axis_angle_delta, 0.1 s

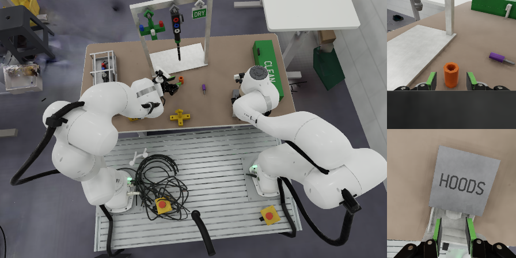R 316 -288 70, 10 -2 -99, 7 -100 2, 38. L 504 47 53, 53 -72 -46, -81 -59 -1, 50. Camera -182 3 1127, 34 -2 -94, -9 -100 -1

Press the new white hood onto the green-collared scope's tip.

right position: 0.0 0.0 -0.4; rotation: 0.10 0.19 -0.98 14.3; gripper: 3.8
left rotation: -0.34 0.90 -0.26 0.1; gripper: 5.0
